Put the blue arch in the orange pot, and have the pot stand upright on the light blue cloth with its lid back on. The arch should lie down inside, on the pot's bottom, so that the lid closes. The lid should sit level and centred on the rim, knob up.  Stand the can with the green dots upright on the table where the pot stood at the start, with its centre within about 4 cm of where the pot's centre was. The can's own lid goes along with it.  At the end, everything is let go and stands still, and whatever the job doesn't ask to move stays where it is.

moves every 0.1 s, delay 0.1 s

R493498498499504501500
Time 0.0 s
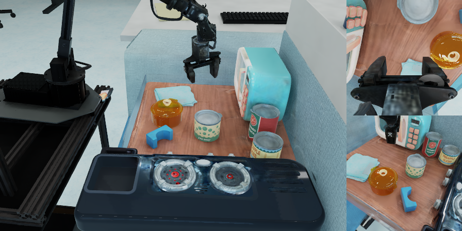C535 R525602438508600506406509467056

R489493499499507500500
R478493495498510501493
R471493492498513500493
R480494494499509498495
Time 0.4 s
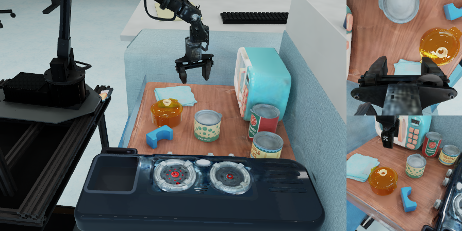C535 R518602436503600503403504477052

R481499495499508498492
R477506494499509499492
R474508494499509500495
R487502497500506498500
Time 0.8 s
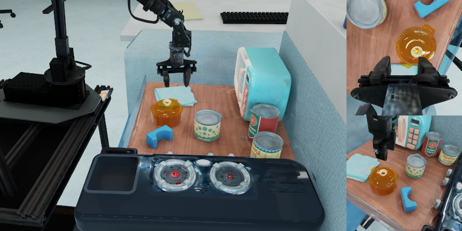C535 R506605432499600500401499489043

R494504499500505498500
R495508499500505499500
R493510499500505500500
R496508499500505500500
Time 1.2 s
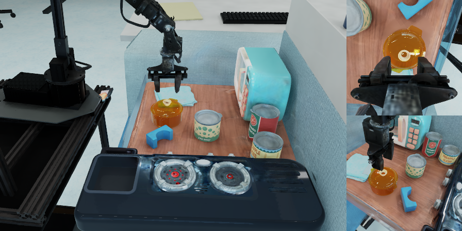C535 R501608431498600500400498496042

R498506500500504500500
R501506502
R503506504
R503505505501499498500
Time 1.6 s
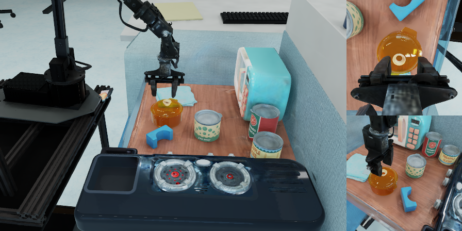C535 R499611431496600499400496500042

R503505506
R503503505
R503503504
R504503504
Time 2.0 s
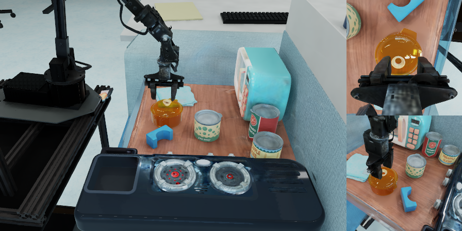C535 R499613430496600499400496501042

R504501504
R504499504
R504499504
R504499504
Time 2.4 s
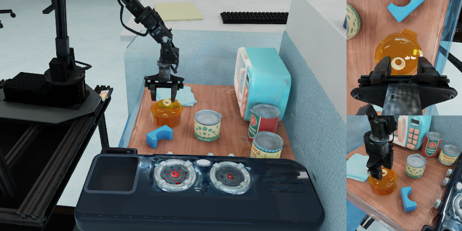C535 R499614430496600499400496501042

R504498504
R503499503
R502499502
R502499501
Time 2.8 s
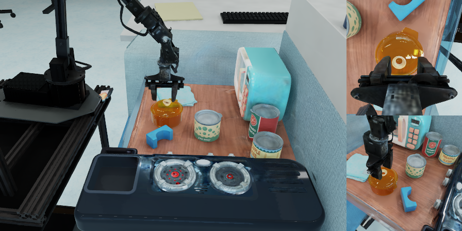C535 R500614431497600499400497500042

hold
R501499501
hold
R505502501500500498500
R510505501500499497500
R505510501
R500513501500499501500
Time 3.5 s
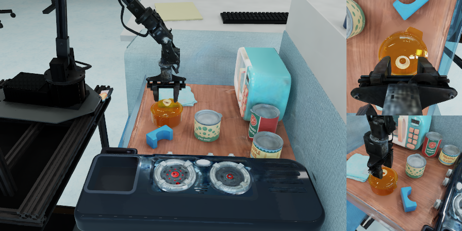C535 R501616431499600499400499500042

R498510500
R499506500
R500503500501500501460
R499502500500500501460
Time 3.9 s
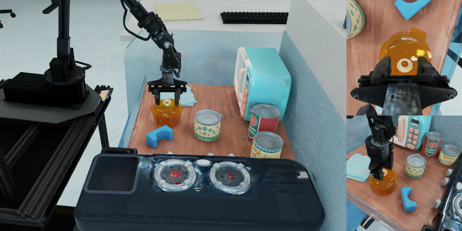C535 R502618432499600500400499499035

R499502499500500501472
R499501499500500500478
R499501499500500500478
R500501499500500500478
R502492496499501499490
R504484494499502499490
R505482502500503499490
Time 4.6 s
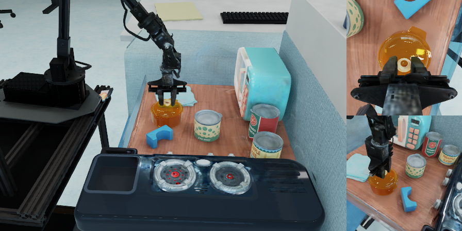C535 R501618432499600500400499499022

R509480511500504498490
R517489519499507500490
R525497524499510501490
R517501517499505501490
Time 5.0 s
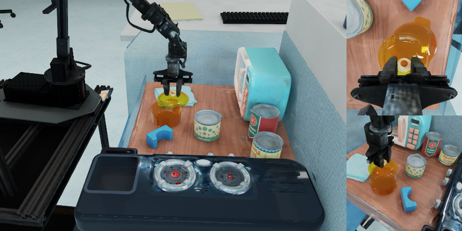C535 R507612436501600500401501512022

R518502511499504501490
R528500509499508501490
R531500509500507500490
R529504499499508500490
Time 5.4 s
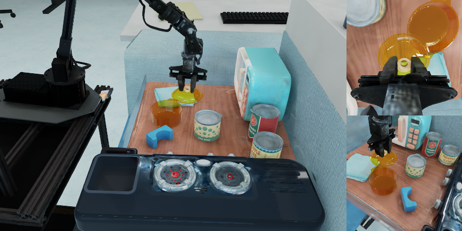C535 R517613440500600500402500522022

R531506490499511501490
R527506488499510501490
R520512489500509500490
R515517492501508499490
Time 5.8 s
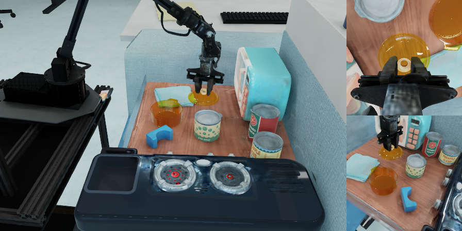C535 R528615439500600500405500533022

R512516494501506499490
R505514498500503500490
R501512502
R498511504500500501490
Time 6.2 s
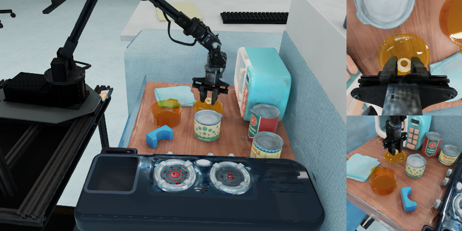C535 R531622438500600500407500538022

R497509503
R498505502
R499505501500500501490
R499506501
